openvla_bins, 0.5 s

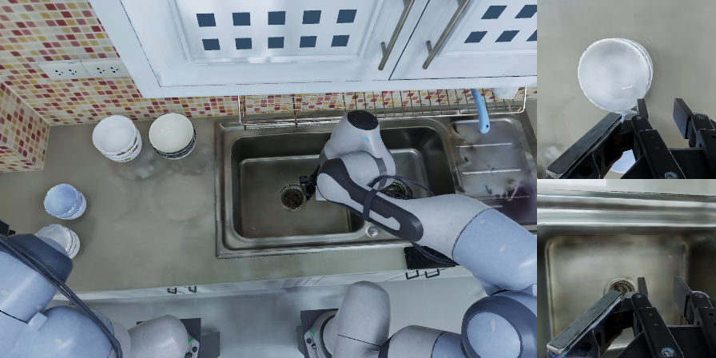R 134 50 1081, -20 52 83, -97 -2 -23, 32. L -731 155 1025, 25 35 90, -97 12 22, 32. Camera 1210, 0 -35 -93

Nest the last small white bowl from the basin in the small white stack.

128 128 128 128 128 128 92 128 127 127 129 128 127 93
